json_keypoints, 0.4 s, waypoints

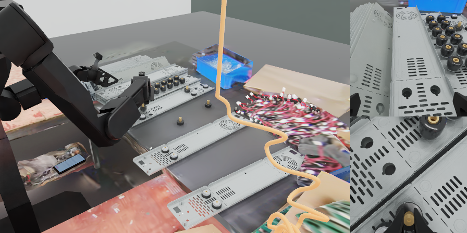R 478 16 50, 30 48 -83, 84 -55 -1, 10. L 437 238 112, 93 3 -38, 4 -100 1, 99. Camera -131 -1038 687, 52 69 -50, 80 -60 -1
{"right": {"points": [442.3, -40.9, 149.1, 465.3, 24.4, 50.0, 490.4, 8.1, 49.6]}, "left": {"points": [326.0, 234.0, 157.0, 439.4, 178.3, 112.3, 434.9, 297.4, 111.6]}}

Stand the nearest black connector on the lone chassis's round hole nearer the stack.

{"right": {"points": [443.3, -40.2, 149.3, 471.1, 22.3, 50.1, 487.8, 11.3, 49.9]}, "left": {"points": [324.6, 233.8, 155.0, 437.9, 178.1, 110.2, 433.5, 297.2, 109.6]}}
